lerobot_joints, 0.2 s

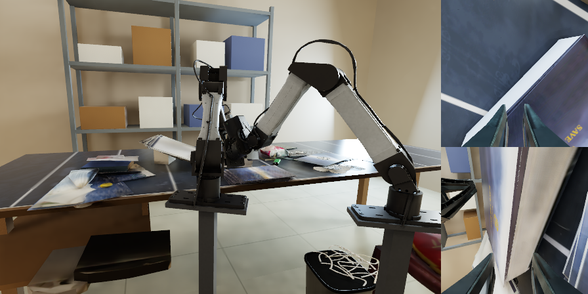R joints 64 129 72 28 35 106, 329 231 58, 83 41 -39, -34 -18 -92, 37. L joints 10 138 127 -70 15 41, 506 270 81, 20 -23 -95, -56 -83 9, 18. Camera -602 85 275, 97 18 -19, 19 -98 1
{"right_j1.pos": 64.0, "right_j2.pos": 129.2, "right_j3.pos": 72.3, "right_j4.pos": 28.5, "right_j5.pos": 34.6, "right_j6.pos": 106.2, "right_grip.pos": 38, "left_j1.pos": 9.5, "left_j2.pos": 137.7, "left_j3.pos": 126.8, "left_j4.pos": -69.8, "left_j5.pos": 15.3, "left_j6.pos": 41.5, "left_grip.pos": 18}

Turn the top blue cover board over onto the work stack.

{"right_j1.pos": 64.0, "right_j2.pos": 129.2, "right_j3.pos": 72.3, "right_j4.pos": 28.5, "right_j5.pos": 34.6, "right_j6.pos": 106.2, "right_grip.pos": 38, "left_j1.pos": 9.2, "left_j2.pos": 136.9, "left_j3.pos": 121.5, "left_j4.pos": -65.3, "left_j5.pos": 15.1, "left_j6.pos": 41.1, "left_grip.pos": 19}
